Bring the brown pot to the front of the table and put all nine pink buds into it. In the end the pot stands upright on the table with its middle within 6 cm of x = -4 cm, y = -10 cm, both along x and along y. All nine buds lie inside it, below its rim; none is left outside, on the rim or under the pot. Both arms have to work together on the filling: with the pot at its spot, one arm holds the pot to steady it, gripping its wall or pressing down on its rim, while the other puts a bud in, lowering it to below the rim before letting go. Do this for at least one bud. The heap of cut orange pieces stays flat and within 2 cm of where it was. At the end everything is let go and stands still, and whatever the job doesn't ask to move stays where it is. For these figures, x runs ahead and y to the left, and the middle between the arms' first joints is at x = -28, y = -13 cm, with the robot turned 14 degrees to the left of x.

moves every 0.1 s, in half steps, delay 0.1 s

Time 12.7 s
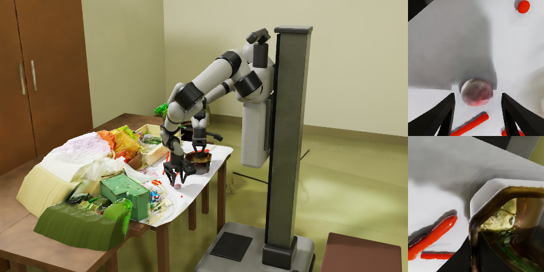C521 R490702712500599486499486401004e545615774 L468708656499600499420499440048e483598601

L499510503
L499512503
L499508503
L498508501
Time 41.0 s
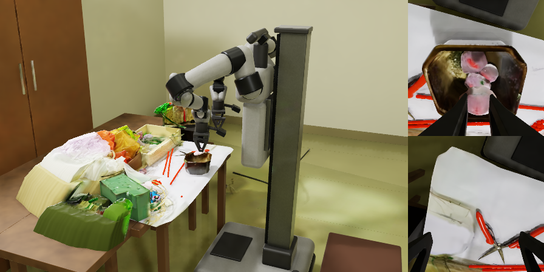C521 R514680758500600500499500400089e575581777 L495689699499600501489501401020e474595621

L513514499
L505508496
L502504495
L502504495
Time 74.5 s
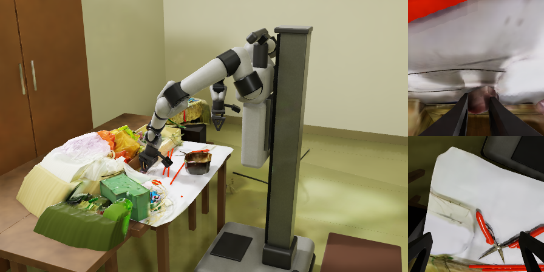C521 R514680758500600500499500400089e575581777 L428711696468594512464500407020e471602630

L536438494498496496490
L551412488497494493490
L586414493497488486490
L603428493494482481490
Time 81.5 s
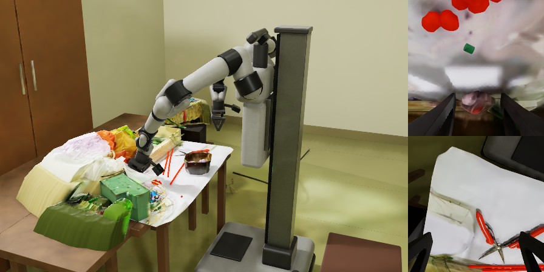C521 R514680758500600500499500400089e575581777 L419711676465593512464499407046e473601623

L498502505
L503502501
hold
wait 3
L502504499500500500463
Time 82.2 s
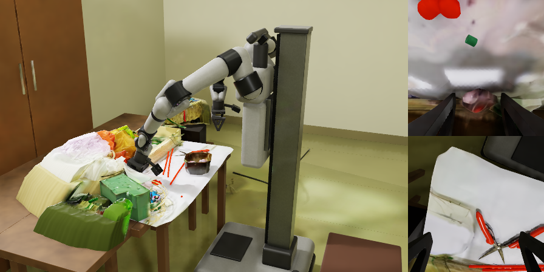C521 R514680758500600500499500400089e575581777 L418711677465593513464499407046e473601623

L502504499500500500463
L502504499500500500477
L501502497500500500492
L501502497500500500492
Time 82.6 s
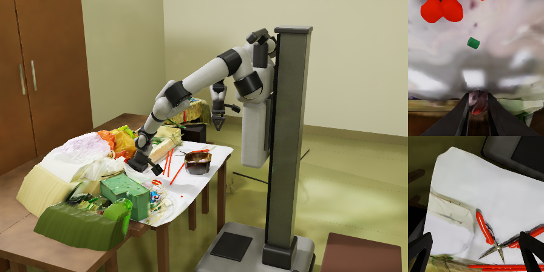C521 R514680758500600500499500400089e575581777 L418711677465593513464500407018e473601623

L501502497500500500492
hold
hold
L507486497
L514470497
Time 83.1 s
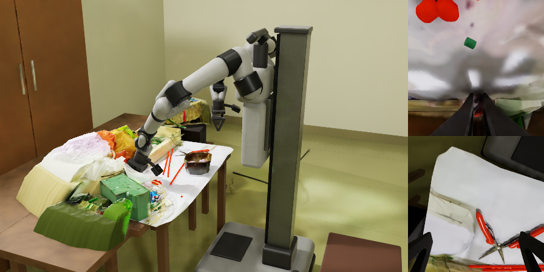C521 R514680758500600500499500400089e575581777 L419711677465593513464500407008e473599622

L540434499500496494500
L550402495497492493500
L500500500500500500500
L500500500500500500500
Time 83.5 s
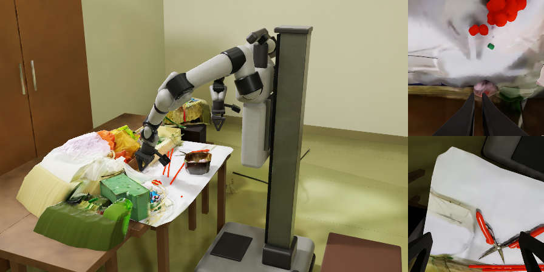C521 R514680758500600500499500400089e575581777 L424700679467593514464502407008e475593618

L525508492498496494500
L528480510
L481482501
L488490498
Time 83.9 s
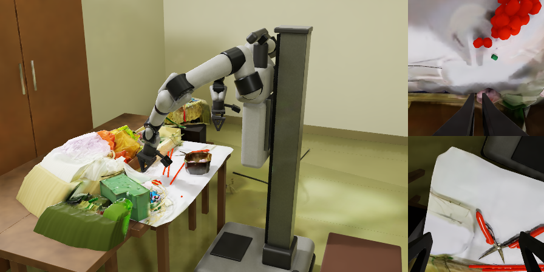C521 R514680758500600500499500400089e575581777 L429703678471595513465502406008e475594618

L490492497
L490492497
L493494499
hold
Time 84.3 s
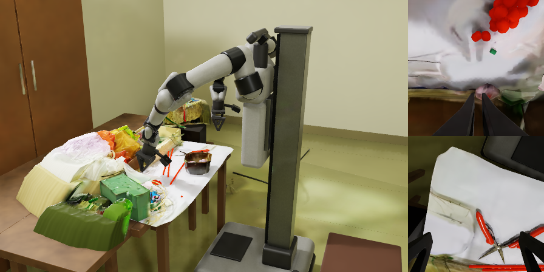C521 R514680758500600500499500400089e575581777 L428702678470594513465502406008e475593618

hold
hold
L489502500498500501537
L478504500498502501537
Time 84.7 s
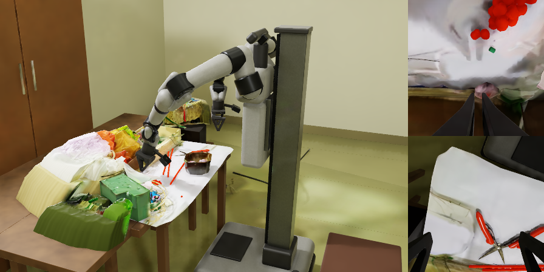C521 R514680758500600500499500400089e575581777 L427702677470594513466502406014e475593618

L466508501498502501523
L467510509498506501505
L479512511
L493512509
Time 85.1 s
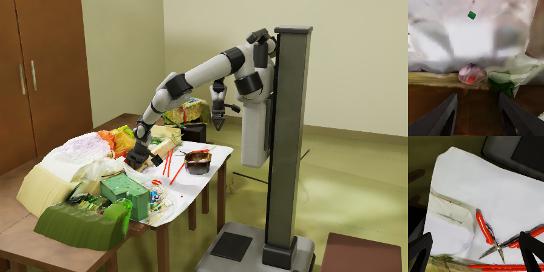C521 R514680758500600500499500400089e575581777 L417701676466594510467498406043e474594621

L504510509
L506506509
L509506507
L509506507
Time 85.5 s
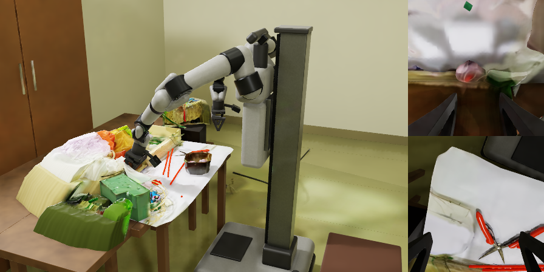C521 R514680758500600500499500400089e575581777 L417702676467594511466499406043e473595622

L509506507
L507506506
L504504505
hold
hold
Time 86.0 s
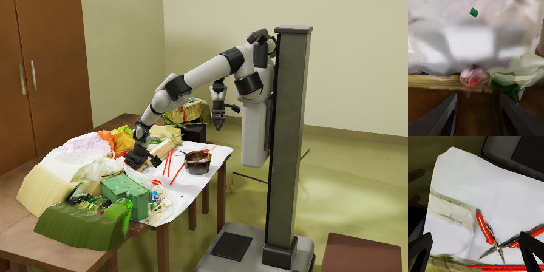C521 R514680758500600500499500400089e575581777 L418703677468594511465499406043e473596622

hold
L500504500
L500508500
L503512501
L501508502
L501508502
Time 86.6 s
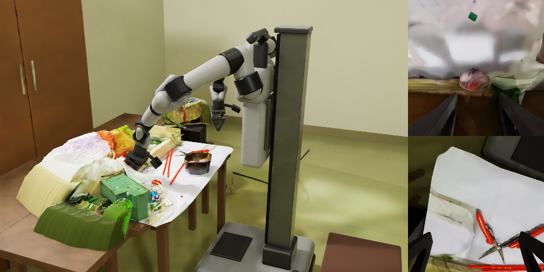C521 R514680758500600500499500400089e575581777 L418704677468594511465499406043e473597623

L498508501
L501510502
L501510502
L499510503
